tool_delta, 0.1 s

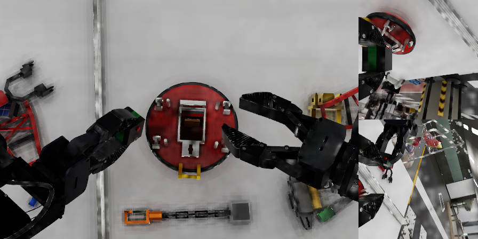R 86 823 217, -86 23 45, 50 26 82, 48. L -86 883 216, 62 50 60, 21 -84 49, 40. Camera 1071, 0 97 25, 100 0 0

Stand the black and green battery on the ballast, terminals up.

R500500500500500500501 L463543533480507476460
